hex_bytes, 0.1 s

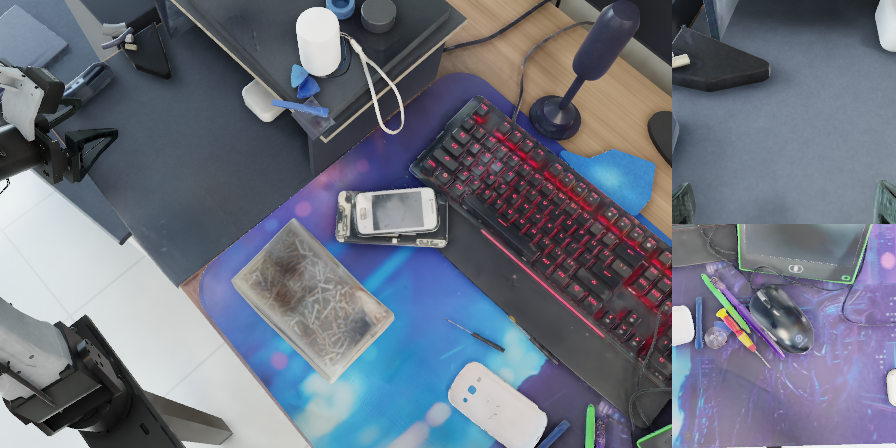R 277 434 -137, 33 90 30, 65 1 -76, 98. L -322 685 414, 60 45 66, 76 -7 -64, 73. Camera 746, 0 93 36, 100 0 0

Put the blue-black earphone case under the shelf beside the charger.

8008008008008008000007D77787DB8018097F840A
